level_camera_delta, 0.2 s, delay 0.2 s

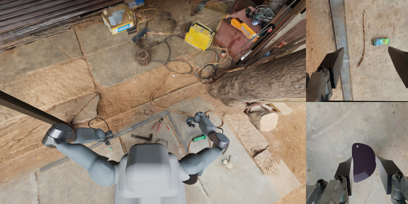R 444 1496 387, 0 100 0, 12 0 99, 32. L -411 1387 198, 0 100 -1, 42 -1 -91, 59. Camera 1528, 1 91 41, 100 -1 0

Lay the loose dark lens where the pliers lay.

R500518498499500500513 L500500500500500500501
